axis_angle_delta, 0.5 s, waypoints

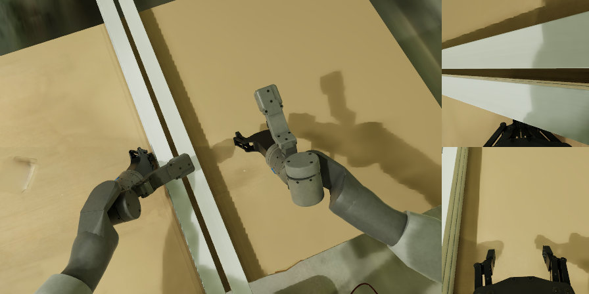R 559 -175 104, 74 -1 -67, -1 -100 0, 69. L 627 63 16, 61 -37 -70, -77 -7 -63, 0. Camera 187 58 1008, 37 -15 -92, -38 -93 0

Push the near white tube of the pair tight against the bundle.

right position: 0.0 0.0 0.0; rotation: -0.12 0.71 0.69 0.1; gripper: 6.9
left position: -0.2 -2.7 0.0; rotation: -0.67 0.52 -0.53 0.7
